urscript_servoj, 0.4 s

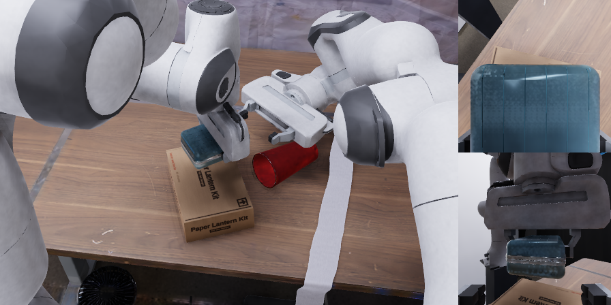R joints 14 62 -9 -68 68 58 -94, 543 30 156, -73 68 0, 68 73 -1, 78. L joints -34 6 18 -138 -3 143 -94, 476 108 173, 0 0 -100, 82 57 0, 77. Camera -180 4 833, 69 8 -72, 12 -99 0
servoj([0.2398, 1.0893, -0.1575, -1.1952, 1.1921, 1.0060, -1.6460]) # right
rq_move(0) # right
servoj([-0.5992, 0.1014, 0.3111, -2.4048, -0.0609, 2.4995, -1.6359]) # left
rq_move(4) # left

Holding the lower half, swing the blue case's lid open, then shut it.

servoj([0.2420, 1.0809, -0.1555, -1.2128, 1.1912, 1.0140, -1.6533]) # right
servoj([-0.5994, 0.1066, 0.3092, -2.3983, -0.0622, 2.4995, -1.6374]) # left
rq_move(137) # left
